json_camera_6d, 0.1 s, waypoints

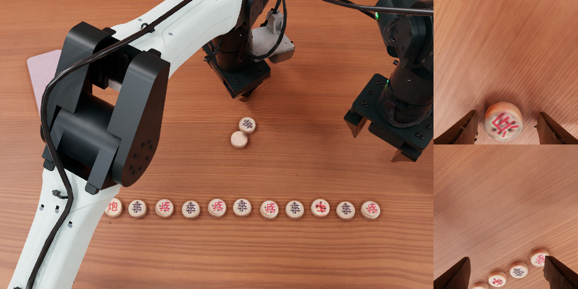R 228 -4 696, 0 45 89, 80 54 -27, 58. L 39 -98 819, 12 38 92, 50 77 -39, 41. Camera 707, 0 -44 -90
{"right": {"position": [0.228, -0.004, 0.696], "rotation": [0.606, -0.710, 0.359, 0.796, 0.540, -0.274], "gripper": 0.058}, "left": {"position": [0.039, -0.098, 0.819], "rotation": [0.854, -0.511, 0.096, 0.505, 0.772, -0.387], "gripper": 0.041}}

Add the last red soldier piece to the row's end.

{"right": {"position": [0.229, -0.004, 0.696], "rotation": [0.608, -0.710, 0.356, 0.794, 0.539, -0.280], "gripper": 0.058}, "left": {"position": [0.035, -0.100, 0.821], "rotation": [0.858, -0.502, 0.109, 0.504, 0.780, -0.372], "gripper": 0.042}}
